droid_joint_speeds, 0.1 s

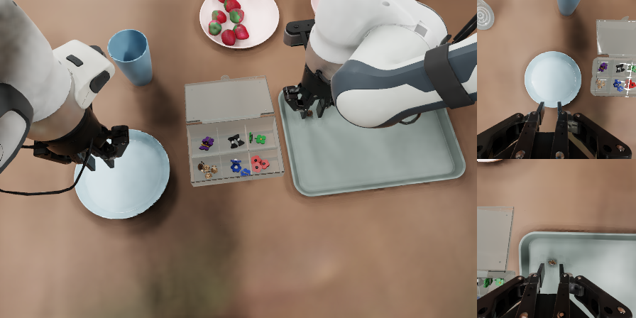R joints 30 36 10 -110 -9 145 43, 475 -119 31, -2 1 -100, 2 -100 -1, 30. L joints -19 -6 -17 -147 -1 141 -36, 364 271 161, 0 0 -100, 2 -100 0, 27. Camera 110 74 750, 36 -4 -93, -13 -99 -1

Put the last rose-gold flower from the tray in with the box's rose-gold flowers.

[0.00, 0.01, 0.00, -0.01, 0.00, 0.02, 0.00, 0.66, 0.00, 0.00, 0.00, 0.00, 0.00, 0.00, 0.00, 0.69]
